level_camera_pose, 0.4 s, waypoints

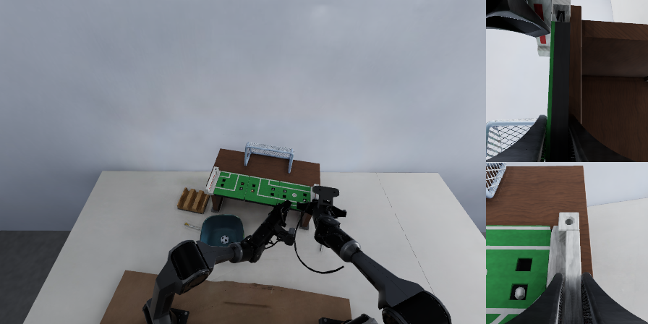R 287 740 463, 15 57 81, 98 1 -19, 12. L 178 765 460, 64 0 77, 0 100 0, 14. Camera 987, 1 75 66, 100 -1 0
R572685366515557581598501481012 L545691365564500577500600500014

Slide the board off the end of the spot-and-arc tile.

R576684387515557581598501481000 L545691365564501577499600500000
